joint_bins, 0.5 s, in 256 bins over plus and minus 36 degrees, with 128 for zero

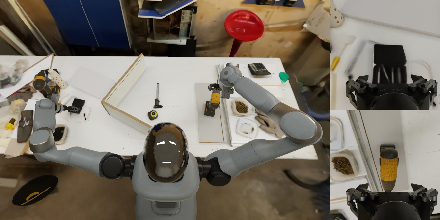R joints -87 -49 53 107 1 37 -50, 486 -315 296, 33 -7 -94, 21 98 0, 102. L joints 151 9 -85 -51 -70 29 42, 496 715 36, 46 -5 -88, -14 -99 -1, 102. Camera -143 -5 1230, 47 2 -88, 2 -100 -1

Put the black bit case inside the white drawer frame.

128 128 128 128 128 128 128 255 127 133 141 132 115 120 127 255
